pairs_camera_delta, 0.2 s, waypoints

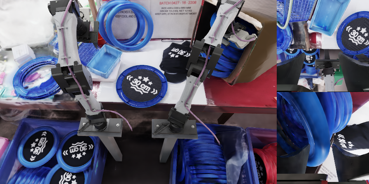R 416 -276 862, 47 32 82, -73 67 15, 57. L -239 -216 811, 4 12 99, 100 2 -5, 87. Camera 853, -4 -54 -84

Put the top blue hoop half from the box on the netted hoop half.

R: position x=+0 y=+0 z=+0 rotation rx=+0.3 ry=-1.4 rz=-0.1 grip=-43 | L: position x=+0 y=+0 z=+0
